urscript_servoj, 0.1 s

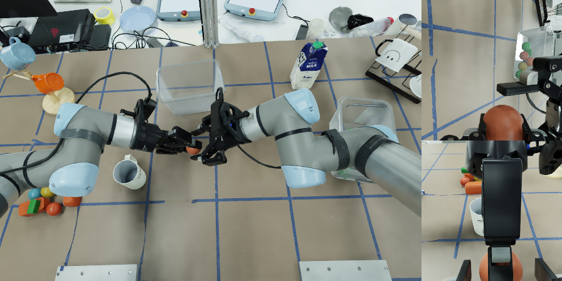R joints 100 -82 122 -144 -37 -74, 427 55 213, 0 82 -58, 100 1 0, 71. L joints -86 -89 -126 -61 35 7, 422 51 211, 0 -82 -57, 1 -57 82, 35. Camera 176 -21 795, 41 4 -91, -2 -100 -5
servoj([1.7447, -1.4345, 2.1246, -2.5055, -0.6450, -1.2926]) # right
rq_move(48) # right
servoj([-1.5018, -1.5583, -2.1975, -1.0625, 0.6092, 0.1262]) # left
rq_move(153) # left

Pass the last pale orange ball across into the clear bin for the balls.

servoj([1.7449, -1.4337, 2.1242, -2.5054, -0.6451, -1.2926]) # right
rq_move(60) # right
servoj([-1.5021, -1.5590, -2.1975, -1.0616, 0.6089, 0.1257]) # left
rq_move(254) # left
